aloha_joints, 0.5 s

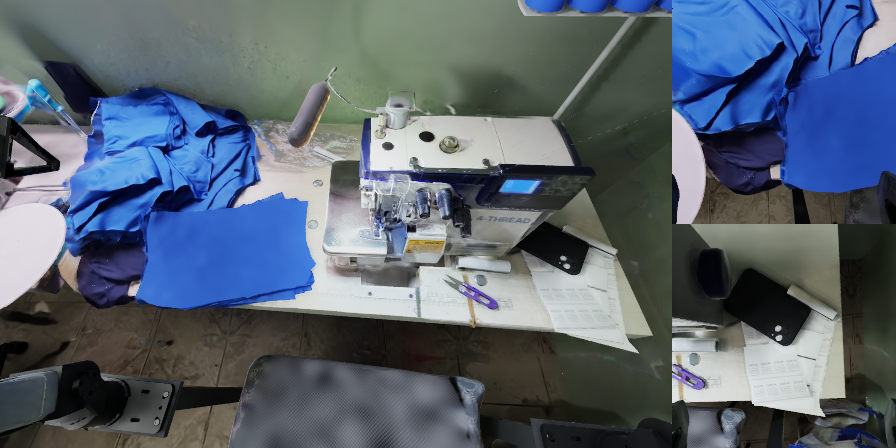R joints -13 77 97 -85 -6 -10, 270 -443 310, 42 1 -91, -2 -100 -2, 98. L joints 14 77 98 -85 5 12, 268 451 318, 45 2 -89, 2 -100 -2, 98. Camera 56 6 575, 50 7 -86, 9 -100 -3
[0.242, 1.336, 1.707, -1.483, 0.089, 0.209, 1.00, -0.228, 1.351, 1.695, -1.487, -0.105, -0.180, 1.00]

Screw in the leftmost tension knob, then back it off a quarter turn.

[0.242, 1.336, 1.707, -1.483, 0.089, 0.209, 1.00, -0.079, 1.117, 1.397, -1.238, -0.084, -0.159, 0.91]
